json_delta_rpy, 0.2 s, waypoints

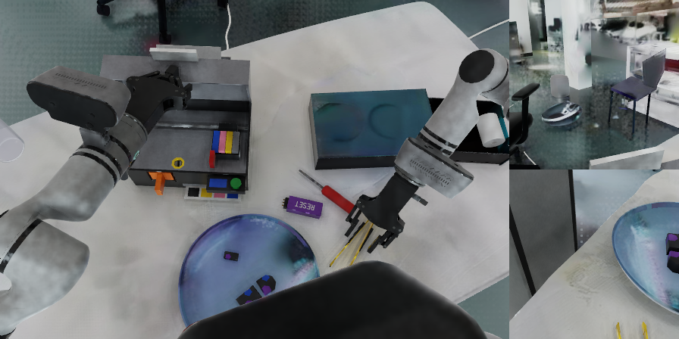R 204 -231 57, -36 59 -72, 85 53 1, 42. L 495 1 262, 76 -57 -31, -61 -79 -1, 0. Camera 101 10 725, 40 -14 -91, -34 -94 0

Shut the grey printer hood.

{"right": {"grip": 0.67}, "left": {"position": {"x": -12.5, "y": 7.2, "z": -12.4}, "rotation": {"roll": -1.7, "pitch": -1.3, "yaw": 0.1}}}
